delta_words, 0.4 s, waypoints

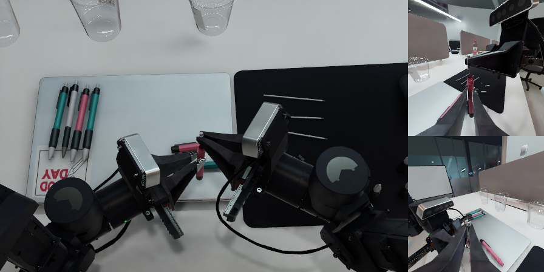R -10 688 331, -88 -2 48, 47 13 87, 6. L -29 741 325, 86 -3 51, 51 -7 -86, 9. Camera 849, -2 90 44, 100 2 0

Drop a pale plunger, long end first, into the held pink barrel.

R right 1 down 17 near 3 tipaway 0 close 6 L down 1 tipaway 0 close 9
